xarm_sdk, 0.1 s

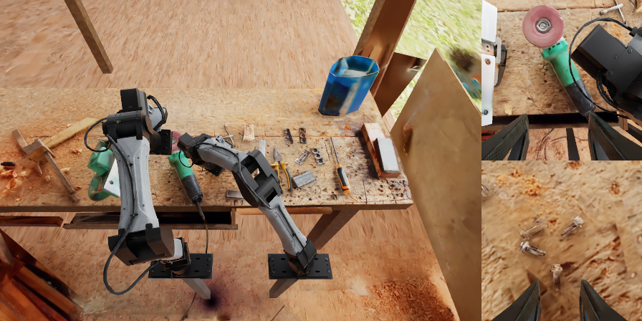R 373 88 43, 38 -27 -88, -59 -81 0, 34. L 278 243 300, 45 1 -89, -1 -100 -1, 51. Camera -184 4 918, 56 0 -83, 0 -100 1
right.set_servo_cartesian([372.7, 88.0, 42.6, -180.0, -27.8, -36.2])
right.set_gripper_position(293)
left.set_servo_cartesian([277.6, 242.6, 299.9, -179.3, -27.0, -0.9])
left.set_gripper_position(442)

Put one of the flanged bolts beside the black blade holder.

right.set_servo_cartesian([371.4, 91.6, 22.4, -180.5, -27.5, -37.4])
right.set_gripper_position(285)
left.set_servo_cartesian([277.4, 242.3, 300.1, -179.3, -27.0, -0.9])
left.set_gripper_position(444)
